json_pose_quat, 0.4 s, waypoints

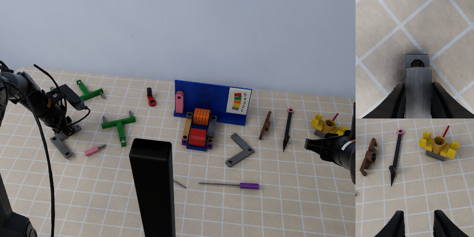R 286 -313 207, 72 -6 -69, -9 -100 0, 26. L 392 359 23, 27 -21 -94, -62 -78 0, 20. Camera -191 -49 766, 67 10 -74, 15 -99 0
{"right": {"position": [0.286, -0.313, 0.207], "rotation": [0.016, 0.919, -0.040, 0.392], "gripper": 0.026}, "left": {"position": [0.392, 0.359, 0.023], "rotation": [0.057, 0.930, -0.326, 0.163], "gripper": 0.020}}

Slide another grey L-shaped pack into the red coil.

{"right": {"gripper": 0.025}, "left": {"position": [0.397, 0.350, 0.061], "rotation": [0.058, 0.933, -0.317, 0.158], "gripper": 0.007}}
